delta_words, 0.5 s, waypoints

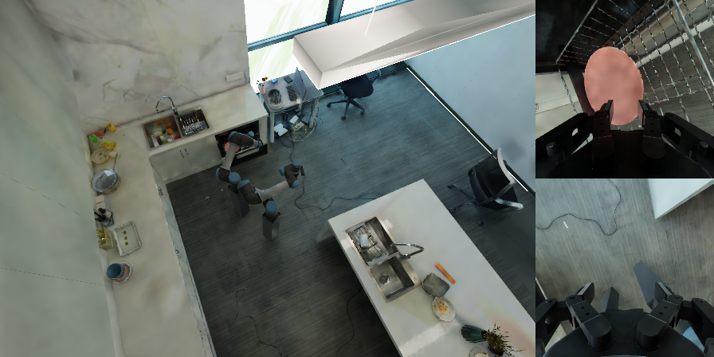R 255 2289 1162, 1 100 -1, 14 -2 -99, 85. L -368 2845 1945, -59 81 4, 81 59 -5, 35. Camera 2987, 0 89 45, 100 0 0

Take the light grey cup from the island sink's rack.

R right 0 L right 159 up 92 away 1 tipaway 13 ccw 10 tipright 18 open 1
